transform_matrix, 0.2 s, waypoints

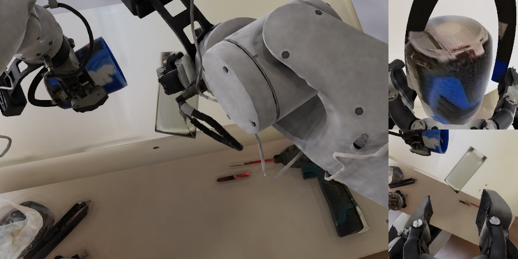R 503 72 411, 43 39 -82, 67 -74 0, 61. L 573 266 189, 12 -19 -98, 84 55 0, 116. Camera 210 25 950, 35 4 -94, 11 -99 0
right matrix: 0.602 0.674 0.427 0.503 0.553 -0.738 0.386 0.072 0.576 0.003 -0.818 0.411; gripper: 0.061
left matrix: -0.532 0.838 0.120 0.573 0.817 0.545 -0.186 0.266 -0.221 -0.001 -0.975 0.189; gripper: 0.116

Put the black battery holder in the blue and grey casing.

right matrix: 0.602 0.675 0.427 0.503 0.554 -0.738 0.386 0.072 0.576 0.004 -0.818 0.411; gripper: 0.062
left matrix: -0.534 0.837 0.118 0.573 0.817 0.547 -0.182 0.268 -0.217 -0.001 -0.976 0.188; gripper: 0.077
